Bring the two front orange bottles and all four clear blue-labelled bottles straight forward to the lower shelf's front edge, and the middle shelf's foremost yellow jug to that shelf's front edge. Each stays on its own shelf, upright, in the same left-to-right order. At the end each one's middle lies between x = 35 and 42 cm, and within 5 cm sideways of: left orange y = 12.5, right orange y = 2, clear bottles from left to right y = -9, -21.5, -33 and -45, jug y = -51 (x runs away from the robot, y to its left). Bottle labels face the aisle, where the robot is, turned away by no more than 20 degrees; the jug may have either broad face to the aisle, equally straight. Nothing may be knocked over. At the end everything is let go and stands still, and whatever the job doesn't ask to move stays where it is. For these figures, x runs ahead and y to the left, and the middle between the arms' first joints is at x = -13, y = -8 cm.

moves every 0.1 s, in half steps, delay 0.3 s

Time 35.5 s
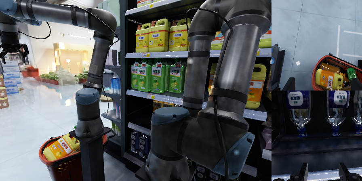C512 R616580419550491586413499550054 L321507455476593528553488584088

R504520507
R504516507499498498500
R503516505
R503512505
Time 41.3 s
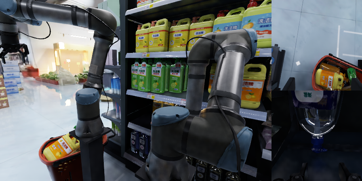C512 R649583448564467569427500568054 L321507455476593528553488584088

R512498511502504499500
R511498512
R511496509501504497500
R509498511
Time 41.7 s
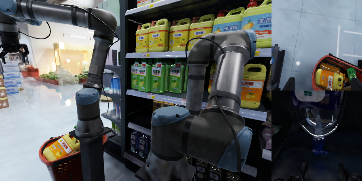C512 R651583450566466567428500570054 L321507455476593528553488584088

R508498509
R506498508502502499500
R507498507
R504498507
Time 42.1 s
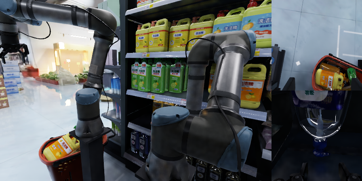C512 R653583451566465566430501571054 L321507455476593528553488584088

R504500507
R503500505
R506498506502502499500
R505498504
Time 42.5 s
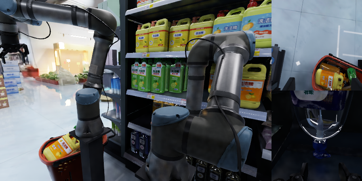C512 R654583453567464565430500572054 L321507455476593528553488584088

R505498504
R503500505
R503500505
R503500505
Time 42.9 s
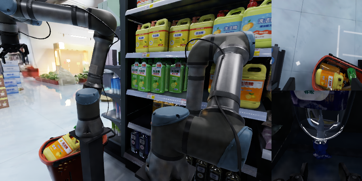C512 R655582453567463564431500572054 L321507455476593528553488584088

R503500505500502500500
R505498504
R505498504
R503498505
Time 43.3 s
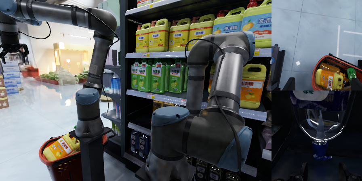C512 R655582454567463564431500572054 L321507455476593528553488584088

R502498503
hold
hold
hold
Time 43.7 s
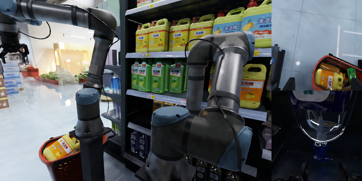C512 R656582454568464564432500573054 L321507455476593528553488584088

hold
R510498508
R518498517
R526498521
R523500520
R524500518
R520502516
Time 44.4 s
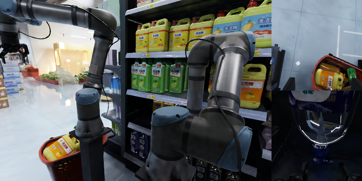C512 R659582457568463564432500573054 L321507455476593528553488584088

R513502508
R509504511
R511504509
R513502513
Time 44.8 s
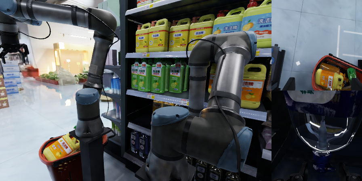C512 R662582460568463564432500573054 L321507455476593528553488584088

R512502511
R512502511
R511504509500502500500
R509504506
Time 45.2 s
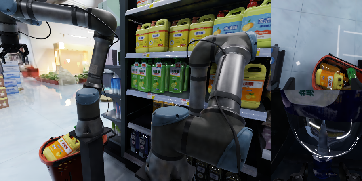C512 R665582462568463564432500573054 L321507455476593528553488584088

R507504507
R506502508
R507502507
R506502506
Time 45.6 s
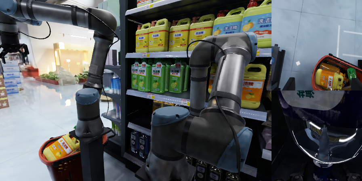C512 R667582463568463563432500574054 L321507455476593528553488584088

R505504504
R503504505
R505504504
R505502504
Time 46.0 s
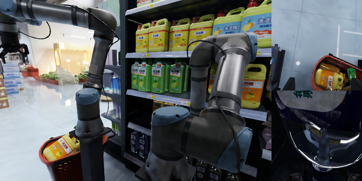C512 R668581464568463563432500574054 L321507455476593528553488584088

R504502502
R502502503
R502502503
R502502503500500500460
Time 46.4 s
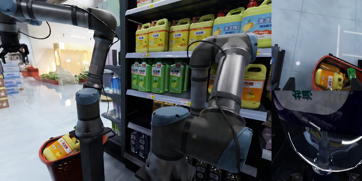C512 R668582465568463563432500574054 L321507455476593528553488584088

R501504502500500500460
R500504500500500500460
R500502500500500500463
R500504500500500500464
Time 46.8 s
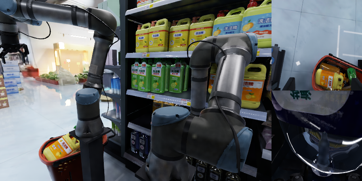C512 R669582466568463563432500574037 L321507455476593528553488584088

R500504500500500500464
R500502500500500500464
hold
hold
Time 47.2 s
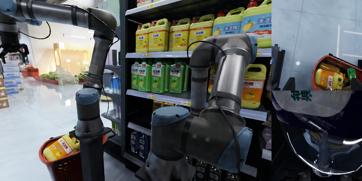C512 R669582466568462563432500574036 L321507455476593528553488584088

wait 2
R500498500
R500494500
R500494500
R499494498
R500494500
R500494500
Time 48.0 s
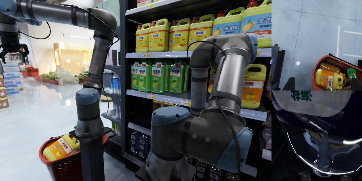C512 R669582466568463563432500574036 L321507455476593528553488584088

R500494500
R500494500
R500494500
R500496500
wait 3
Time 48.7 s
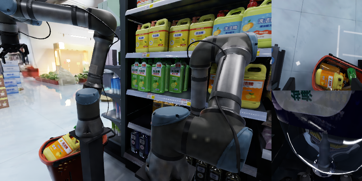C512 R669581466568463563432500574036 L321507455476593528553488584088

hold
R493500490
R487500480500504500490
R482500473
R482500473500506500490
R482500473500504500490
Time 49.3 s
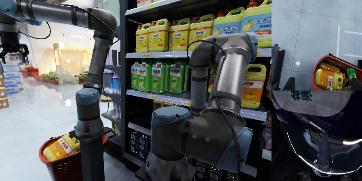C512 R667581463569463562433500574036 L321507455476593528553488584088

R482500473500506500490
R482500473500506500490
R486500483
R486500483
